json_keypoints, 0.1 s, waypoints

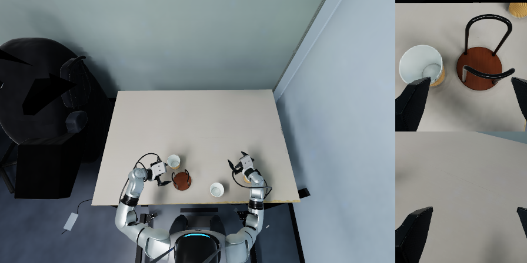R 405 -182 125, 80 50 -33, 54 -84 5, 82. L 293 165 148, 26 -66 -71, -94 -35 -2, 82. Camera 73 -2 1053, 45 3 -89, 6 -100 -1
{"right": {"points": [308.9, -241.6, 165.0, 377.5, -139.0, 122.8, 432.7, -224.4, 127.8]}, "left": {"points": [261.9, 244.3, 232.8, 245.4, 147.5, 147.2, 340.7, 183.0, 149.1]}}

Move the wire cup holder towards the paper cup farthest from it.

{"left": {"points": [253.7, 239.0, 228.7, 229.9, 147.2, 139.2, 326.6, 179.1, 138.7]}}
